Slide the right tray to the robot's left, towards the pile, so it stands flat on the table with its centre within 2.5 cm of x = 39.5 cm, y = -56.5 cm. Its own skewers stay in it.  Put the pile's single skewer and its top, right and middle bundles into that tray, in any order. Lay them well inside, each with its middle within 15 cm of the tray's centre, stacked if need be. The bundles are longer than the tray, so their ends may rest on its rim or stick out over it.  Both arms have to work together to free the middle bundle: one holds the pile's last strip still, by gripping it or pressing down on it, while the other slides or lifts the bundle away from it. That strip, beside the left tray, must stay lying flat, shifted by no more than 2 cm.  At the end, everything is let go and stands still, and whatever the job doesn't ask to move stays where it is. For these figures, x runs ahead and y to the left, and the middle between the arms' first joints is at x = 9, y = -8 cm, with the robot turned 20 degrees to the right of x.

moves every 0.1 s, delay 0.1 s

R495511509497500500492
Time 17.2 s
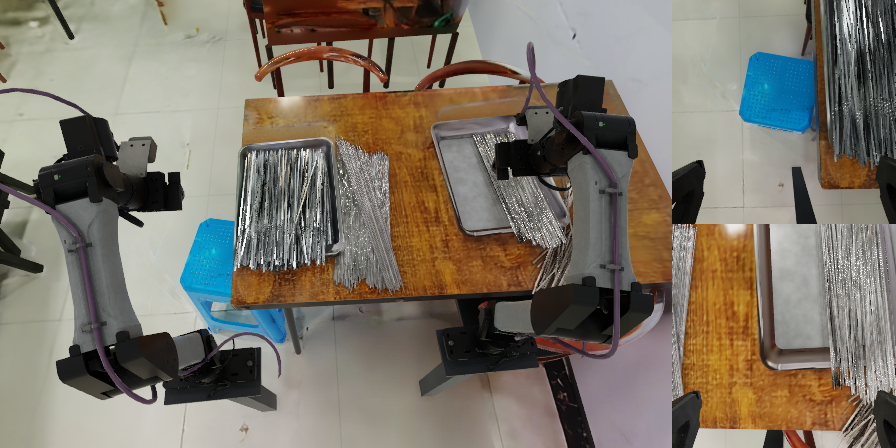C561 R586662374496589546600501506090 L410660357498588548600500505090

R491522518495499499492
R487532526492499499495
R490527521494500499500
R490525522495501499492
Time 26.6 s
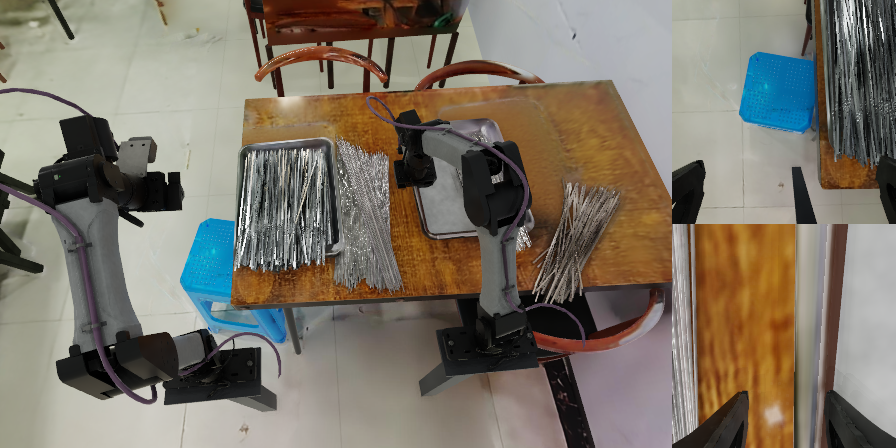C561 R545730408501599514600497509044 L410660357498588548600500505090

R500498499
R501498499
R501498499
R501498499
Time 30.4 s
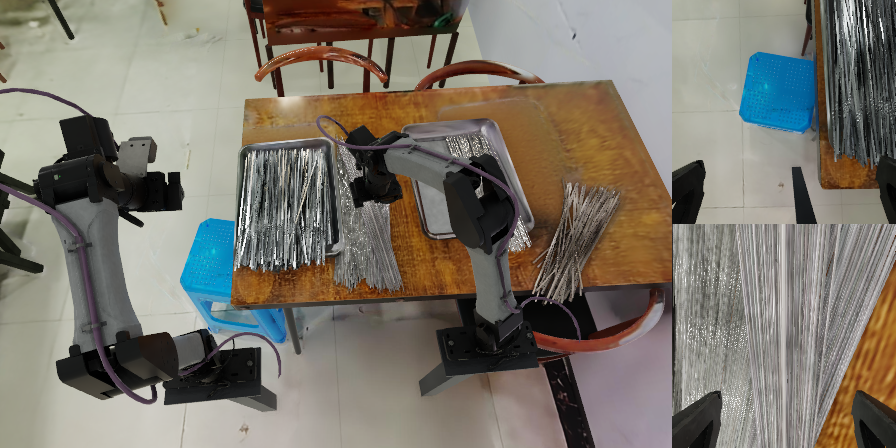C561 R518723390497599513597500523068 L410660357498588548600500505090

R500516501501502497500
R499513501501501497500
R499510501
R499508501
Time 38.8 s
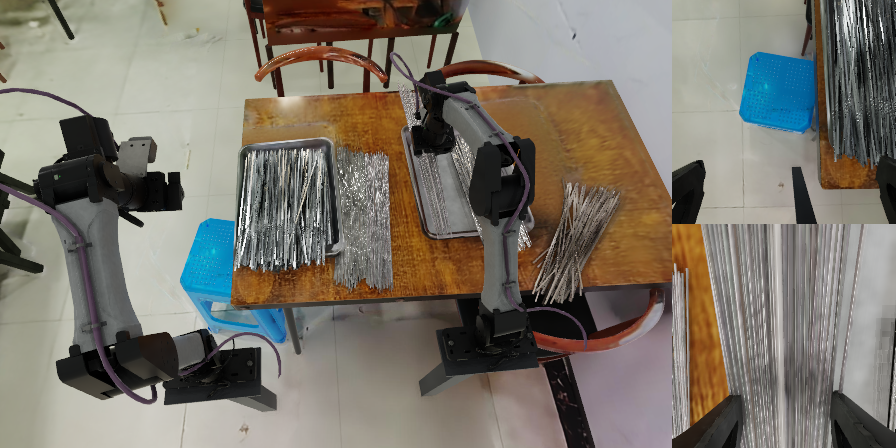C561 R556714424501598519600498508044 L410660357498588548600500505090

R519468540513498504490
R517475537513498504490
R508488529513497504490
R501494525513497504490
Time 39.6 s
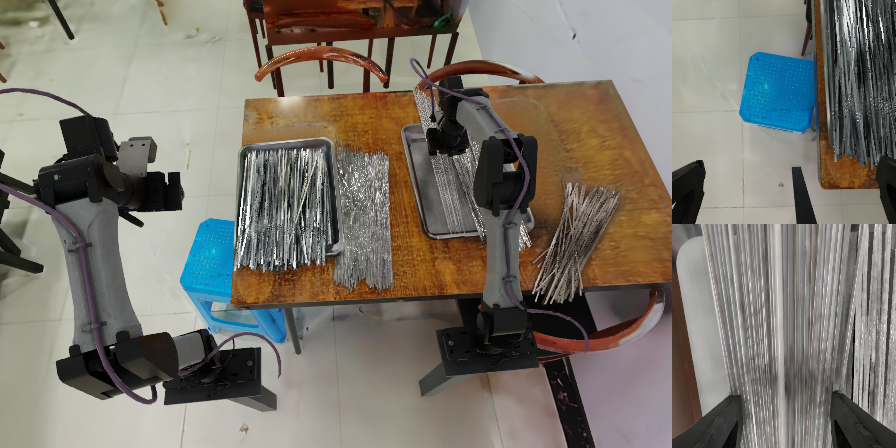C561 R567726431501598519600497507045 L410660357498588548600500505090

R493479520512498504490
R494481516509498503490
R494484513508498503490
R494483512507498503490
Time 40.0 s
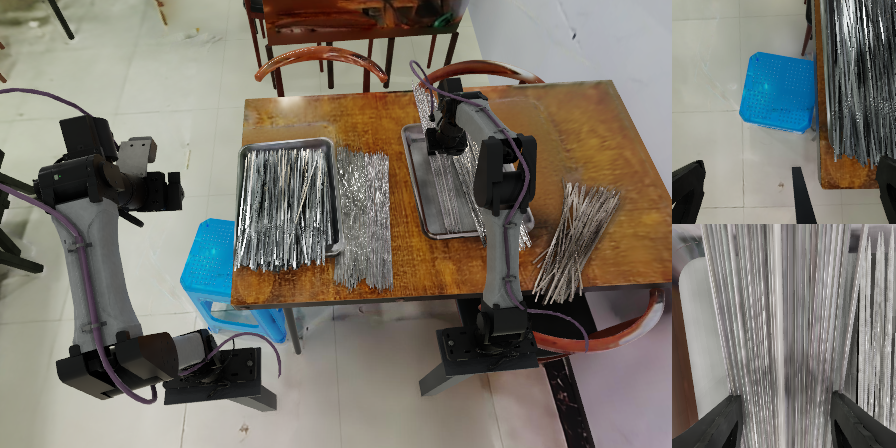C561 R567727433500597523600498507045 L410660357498588548600500505090

R495486511506498503490
R495488509505498503490
R495491508505498503490
R495493507504498502490
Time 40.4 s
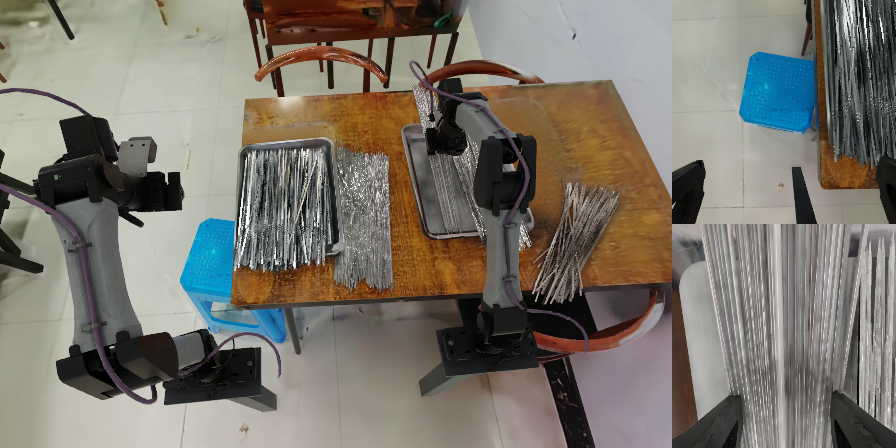C561 R567727434500597524600498507045 L410660357498588548600500505090

R496494506503498502490
R496493504502498502523
R496493504502498502523
R496493504503498502521
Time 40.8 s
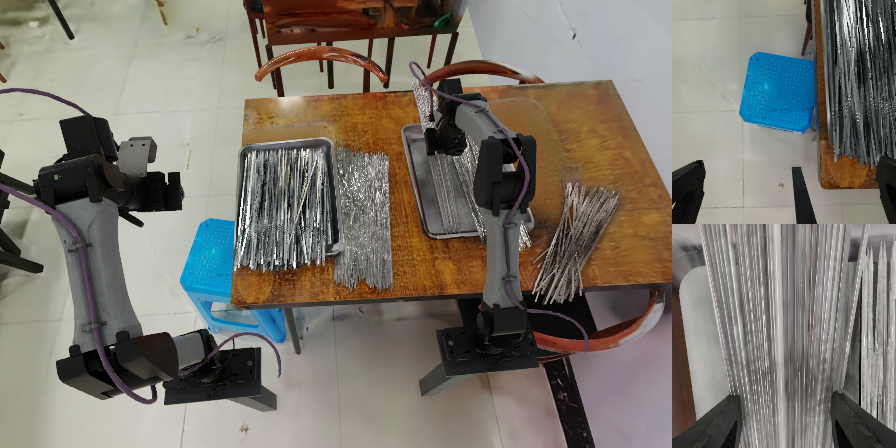C561 R567728435500597525600498507055 L410660357498588548600500505090

R496492504502499502500
R496492503502499502500
R496491503
R496491503
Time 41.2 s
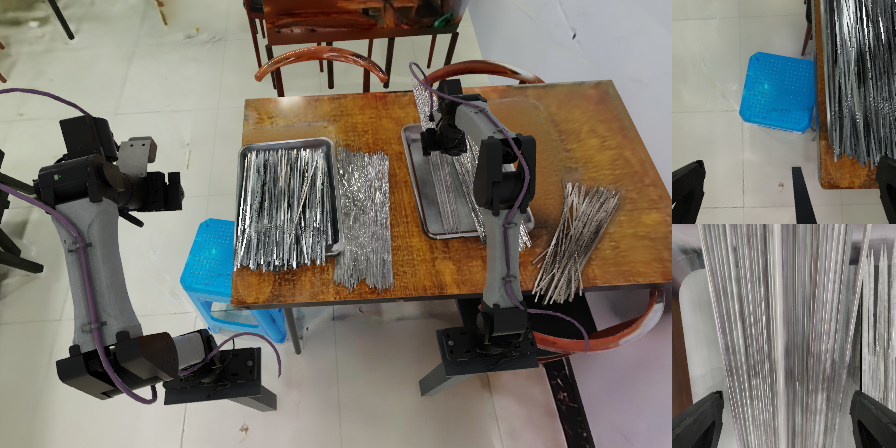C561 R567728435500597525600498507066 L410660357498588548600500505090

R496491503
R496491503
R496491503
R496491503
R496492503
R497492503
R498492503
R498492503
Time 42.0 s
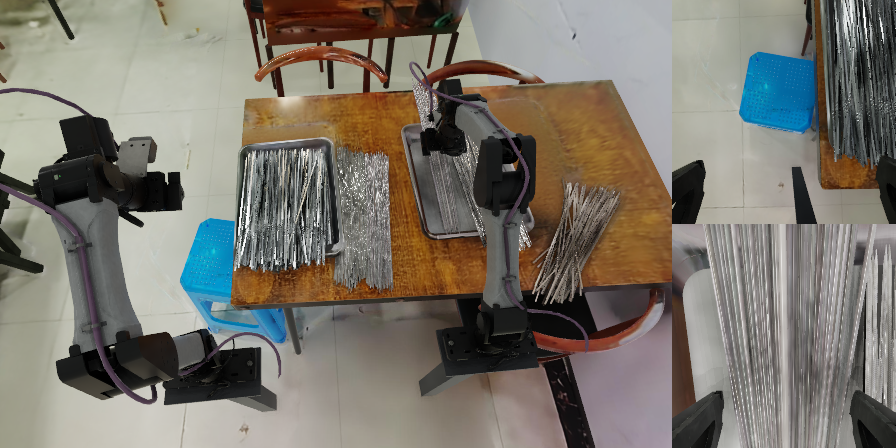C561 R566728435499597525600499507066 L410660357498588548600500505090

R498492503
R499492503
R499493502
R499495501
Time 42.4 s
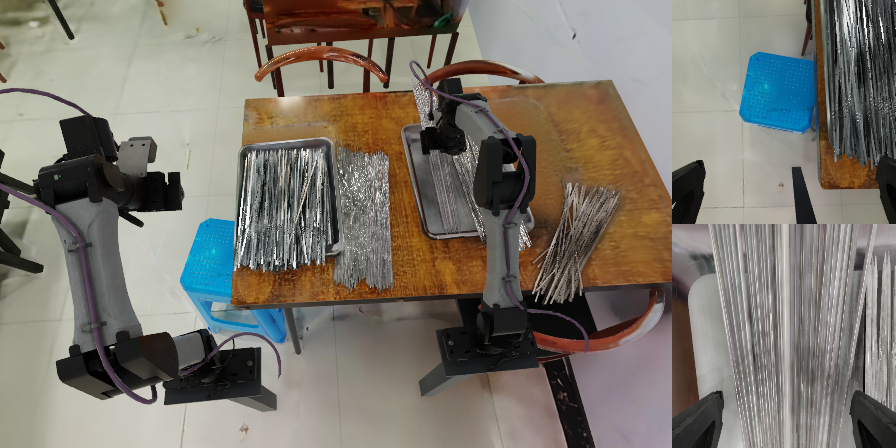C561 R566727436498596526600500508066 L410660357498588548600500505090

R500496500
R500496500
R500496500
R500496500
R500496500
R500496500
R500496500
R500496500
R500496500
R500496500
R499473499
R499450499
R491448488500500500500
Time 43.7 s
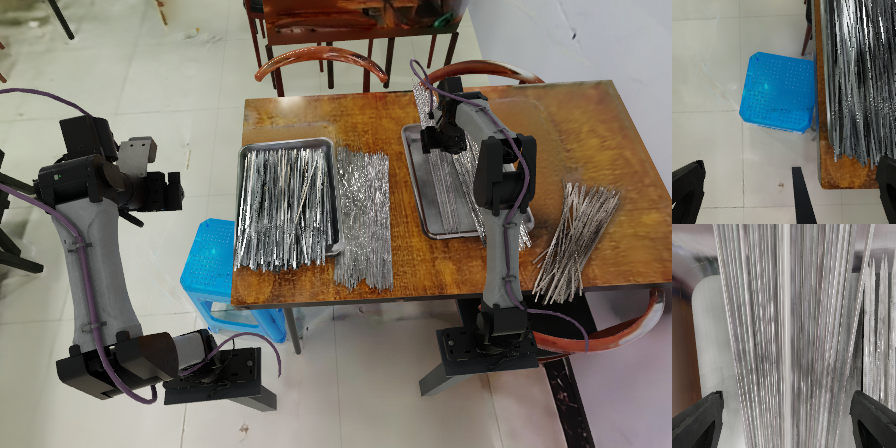C561 R566725436498596526600500508066 L410660357498588548600500505090

R483459474498501500500
R482480465494501499500
R478499460492502499500
R478510459492504498500
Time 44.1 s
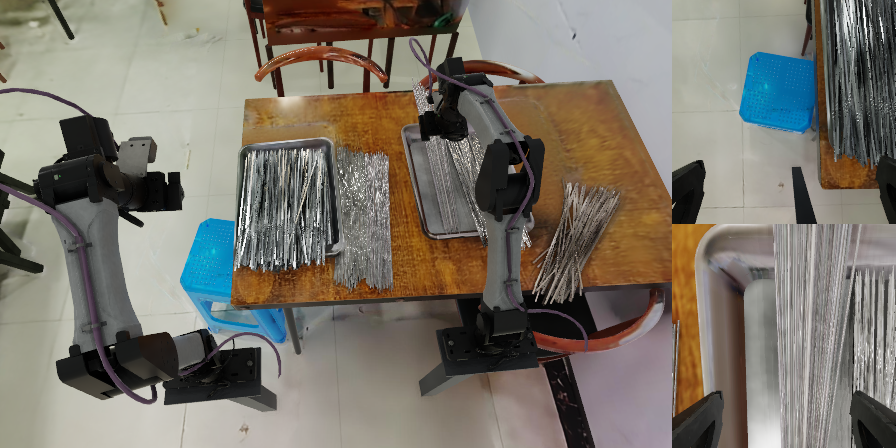C561 R561709432497596529599500510066 L410660357498588548600500505090

R478513457493505498500
R483506471497505499500
R483501475499505499500
R483501475500506499500
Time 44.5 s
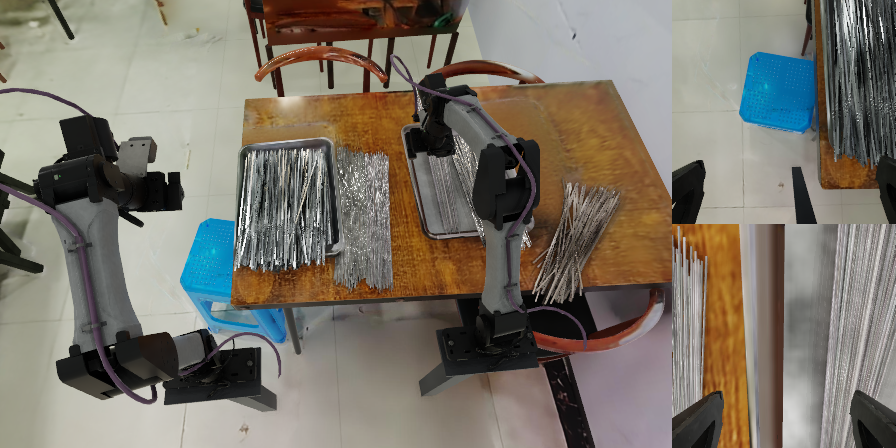C561 R552713420497598520599501510066 L410660357498588548600500505090

R480505467498506498500
R483505473499505498500
R482504473499506498500
R483505472499507498500
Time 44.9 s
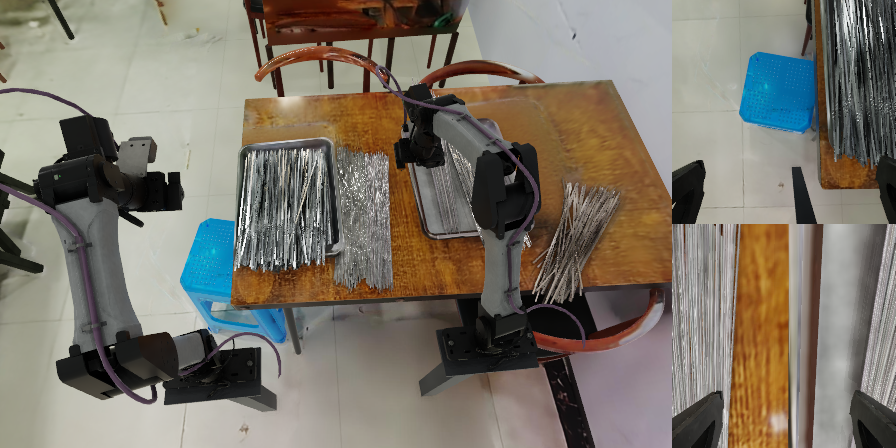C561 R544713411497598518600502509066 L410660357498588548600500505090

R481506466498507498500
R485504473499506498500
R485505473499506498500
R485507472498506497500
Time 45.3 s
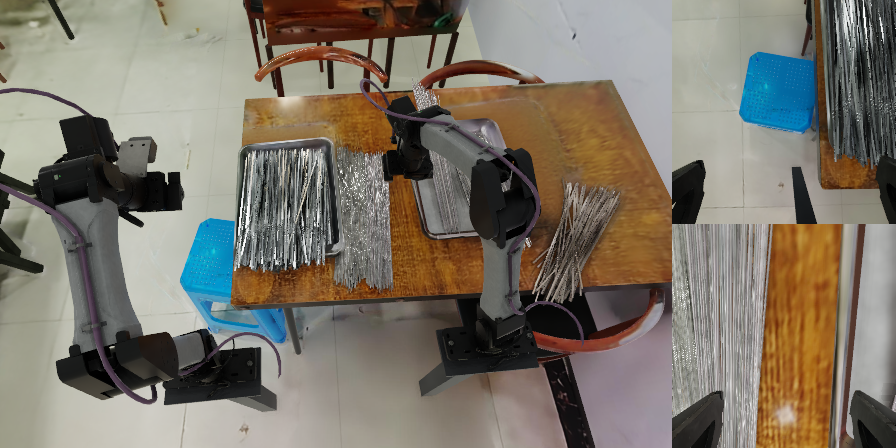C561 R537714402497599516600502507066 L410660357498588548600500505090

R482509465497506497500
R484517469498506497500
R491523475498506497500
R498524485500506497500
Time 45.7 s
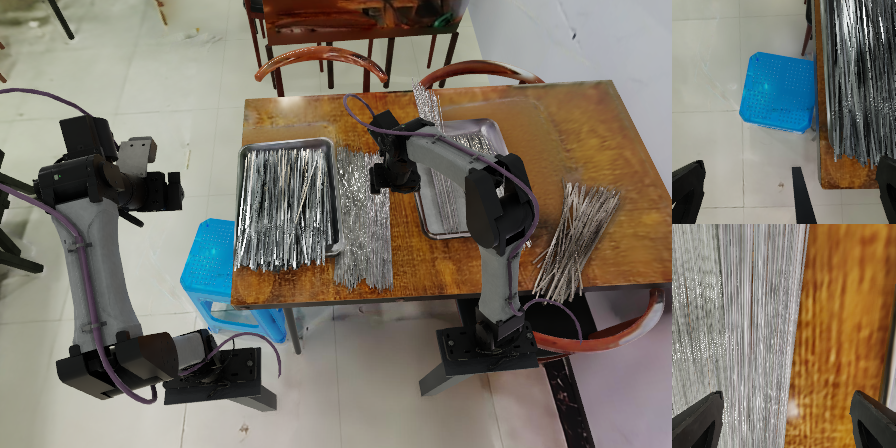C561 R529716392497599513600502506066 L410660357498588548600500505090

R502524494501505498500
R503522499501504498500
R503520501501504498500
R503520500501503497500
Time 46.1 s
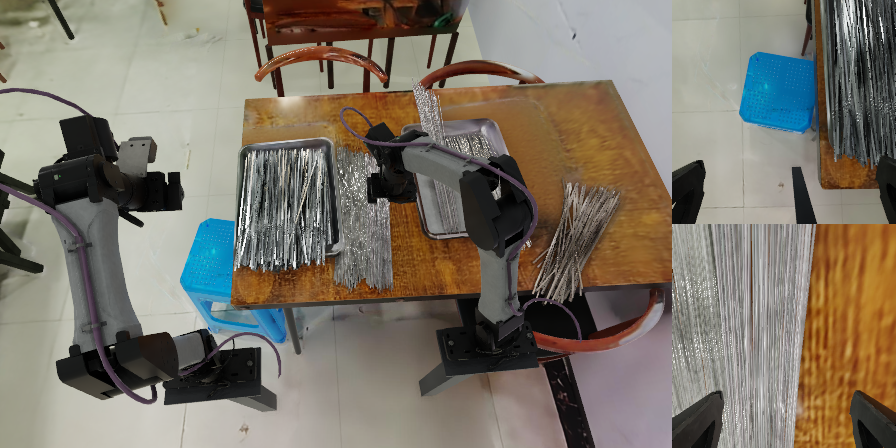C561 R528721390497599513600503503066 L410660357498588548600500505090

R505522498500503497500
R506524496499502496500
R506524496498502496500
R506525496498502496500
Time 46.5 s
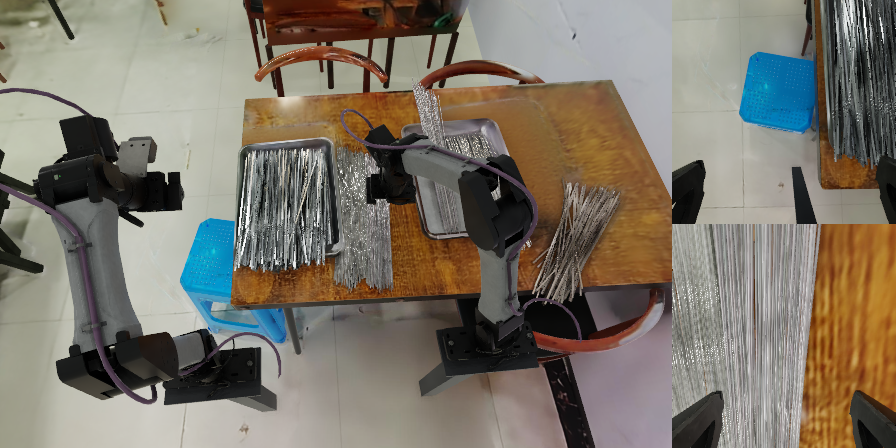C561 R527723391496599515600504502066 L410660357498588548600500505090

R506524496498502495500
R507523494497502495500
R507520495497502495500
R507518494498502495500
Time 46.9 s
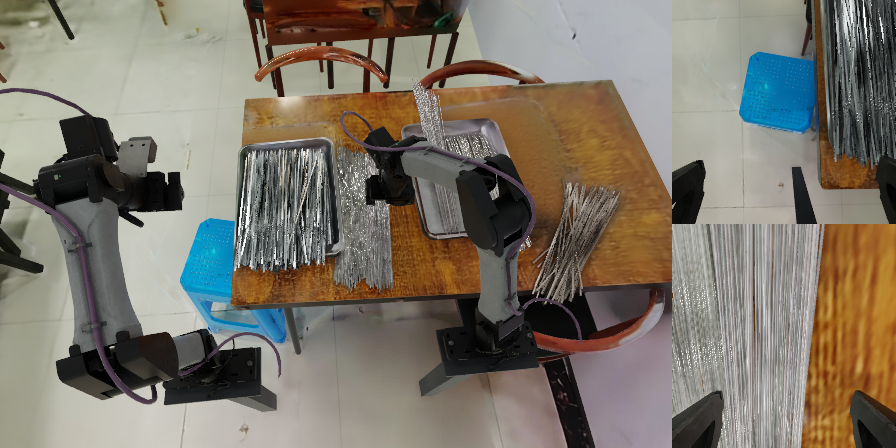C561 R527725391496599515600504502066 L410660357498588548600500505090

R507518494498502495500
R508518493497502495500
R508517494497502495500
R508517494497502495500
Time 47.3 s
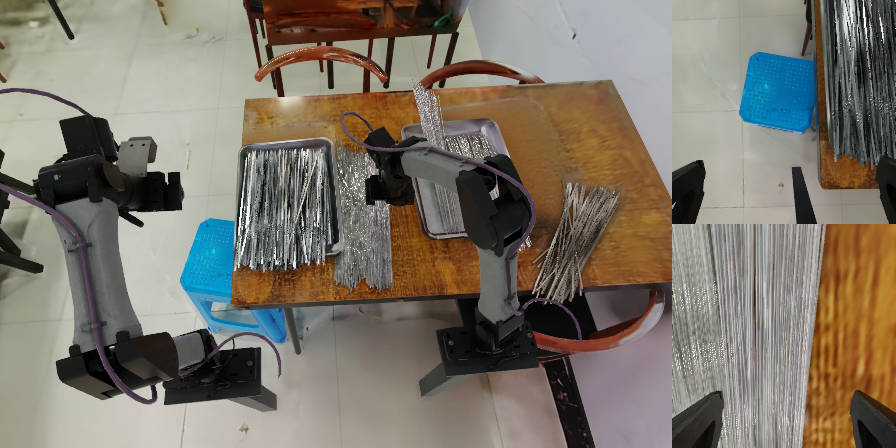C561 R527725391495599516600504502066 L410660357498588548600500505090

R508517494497502495500
R508517494497502495500
R508517494497502495500
R507516494498502495500
R505510496499501497500
R501503499
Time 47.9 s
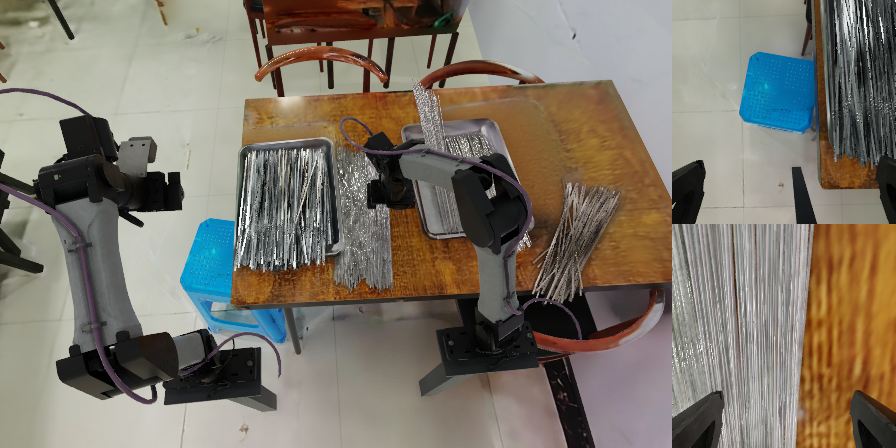C561 R528729390499599513600501501066 L410660357498588548600500505090

hold
hold
hold
hold
R500505499500500499488
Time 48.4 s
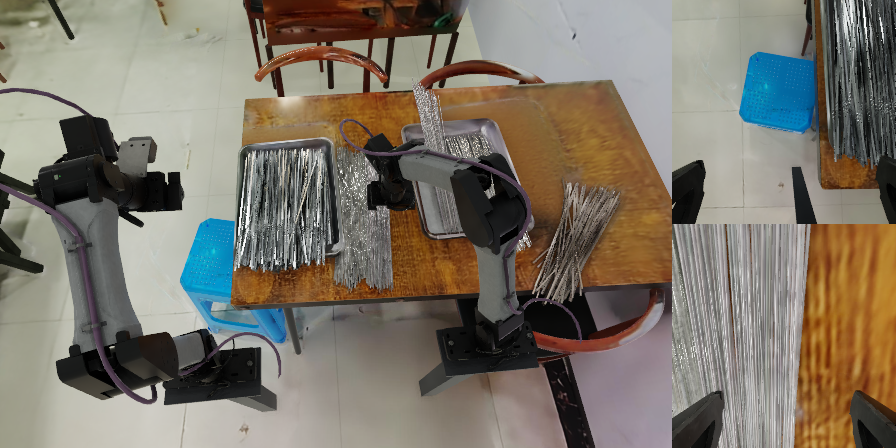C561 R529729390499599513600500501066 L410660357498588548600500505090

R499510499500500500488
R500514498500500500493
R500513498
R500511500
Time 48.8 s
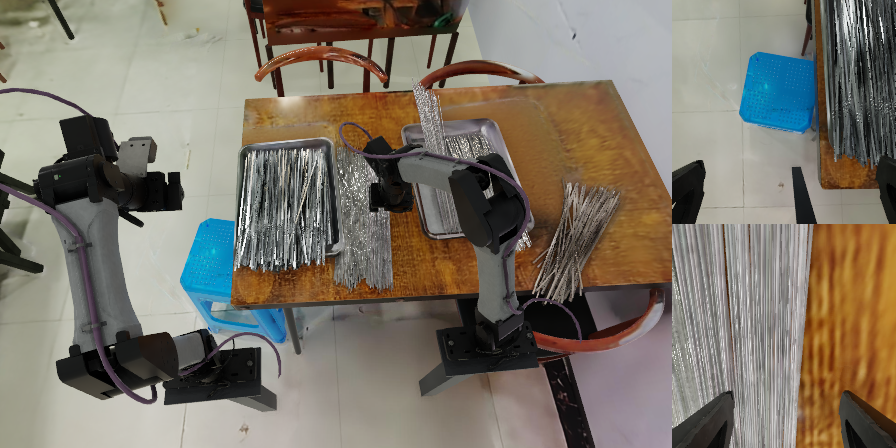C561 R529732389500599513600500501055 L410660357498588548600500505090

R498509501
R499510501
R500511500
R500511499
